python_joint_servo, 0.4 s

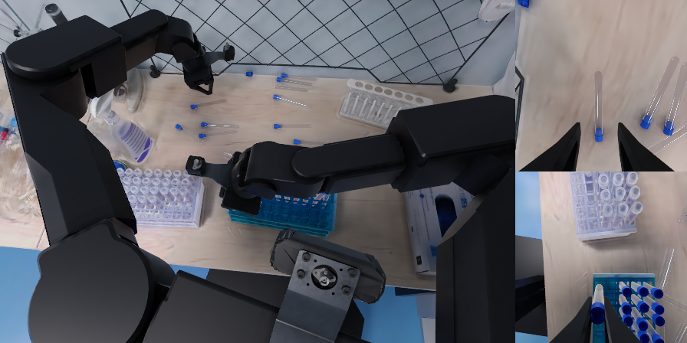R joints -85 -2 94 -116 -83 -19 62, 329 175 174, -6 45 -89, 99 16 2, 11. L joints 89 -49 -111 58 79 -48 -51, 636 375 82, 9 -15 -98, -86 -52 0, 34. Torso joints 120. Base. Camera 160 34 722, 39 17 -91, 33 -94 -4
right.servo_j([-1.480, -0.035, 1.639, -2.033, -1.446, -0.340, 1.085])
right.gripper.move(0.011)
left.servo_j([1.555, -0.854, -1.940, 1.010, 1.384, -0.839, -0.896])
left.gripper.move(0.034)
torso.move(0.120)
base.move(0.000, 0.000, 0.000)

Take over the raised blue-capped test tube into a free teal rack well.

right.servo_j([-1.437, -0.035, 1.701, -2.016, -1.389, -0.326, 1.043])
right.gripper.move(0.000)
left.servo_j([1.487, -0.821, -1.938, 0.962, 1.323, -0.830, -0.809])
left.gripper.move(0.035)
